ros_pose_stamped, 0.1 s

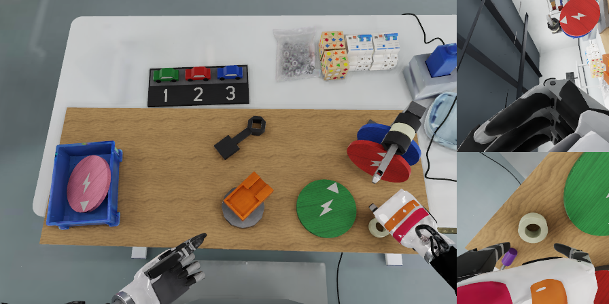R 337 -275 57, 13 -12 -98, 67 75 0, 58, tips -26 106 191, -28 181 198, -32 130 140, -50 131 138, -69 135 136. L 253 105 209, 69 -67 28, 36 -2 -93, 30, tips 25 122 190, 26 172 196, 33 132 139, 50 134 137, 68 137 135. Camera 174 23 875, 34 7 -94, 9 -100 -4
right_pose: {position: {x: 0.3370, y: -0.2749, z: 0.0569}, orientation: {x: 0.355, y: 0.930, z: -0.030, w: 0.084}}
right_gripper: {position: 0.0582}
right_thumb: {thumb_x: -0.0261, thumb_y: 0.1062, thumb_z: 0.1909}
right_index: {index_x: -0.0277, index_y: 0.1806, index_z: 0.1980}
right_middle: {middle_x: -0.0324, middle_y: 0.1296, middle_z: 0.1397}
right_ring: {ring_x: -0.0501, ring_y: 0.1308, ring_z: 0.1376}
right_little: {little_x: -0.0692, little_y: 0.1353, little_z: 0.1358}
left_pose: {position: {x: 0.2526, y: 0.1050, z: 0.2089}, orientation: {x: -0.164, y: 0.578, z: -0.694, w: 0.396}}
left_gripper: {position: 0.0305}
left_thumb: {thumb_x: 0.0249, thumb_y: 0.1216, thumb_z: 0.1903}
left_index: {index_x: 0.0263, index_y: 0.1722, index_z: 0.1955}
left_middle: {middle_x: 0.0329, middle_y: 0.1323, middle_z: 0.1387}
left_ring: {ring_x: 0.0498, ring_y: 0.1340, ring_z: 0.1368}
left_little: {little_x: 0.0684, little_y: 0.1369, little_z: 0.1348}

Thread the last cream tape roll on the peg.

right_pose: {position: {x: 0.3298, y: -0.2692, z: 0.0348}, orientation: {x: 0.355, y: 0.931, z: -0.029, w: 0.078}}
right_gripper: {position: 0.0663}
right_thumb: {thumb_x: -0.0260, thumb_y: 0.1067, thumb_z: 0.1909}
right_index: {index_x: -0.0277, index_y: 0.1802, index_z: 0.1980}
right_ring: {ring_x: -0.0501, ring_y: 0.1309, ring_z: 0.1375}
left_pose: {position: {x: 0.2527, y: 0.1052, z: 0.2089}, orientation: {x: -0.164, y: 0.578, z: -0.694, w: 0.396}}
left_gripper: {position: 0.0359}
left_thumb: {thumb_x: 0.0249, thumb_y: 0.1220, thumb_z: 0.1902}
left_index: {index_x: 0.0263, index_y: 0.1719, index_z: 0.1954}
